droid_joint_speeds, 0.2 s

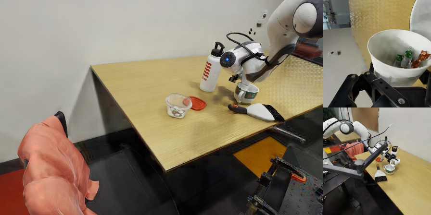R joints -30 62 -15 -76 -94 144 47, 558 -628 138, 3 -91 -41, 5 41 -91, 76. Camera 254 521 541, 48 -68 -55, -75 -64 14

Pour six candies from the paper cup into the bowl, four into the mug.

[-0.02, -0.01, 0.03, -0.01, -0.02, -0.02, 0.00, 0.14]
